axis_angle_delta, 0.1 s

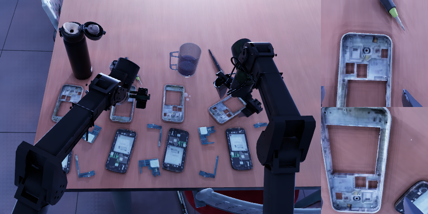R 477 -320 48, -2 0 -100, -85 -52 2, 80. L 529 18 46, 48 -8 -87, -18 -98 -1, 81. Camera 1 4 868, 51 -10 -86, -10 -99 6

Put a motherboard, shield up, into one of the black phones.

right position: -2.0 3.1 0.8; rotation: 0.02 -0.11 0.99 7.3; gripper: 7.3
left position: -0.3 0.1 1.1; rotation: -0.54 -0.21 0.81 0.5; gripper: 8.1
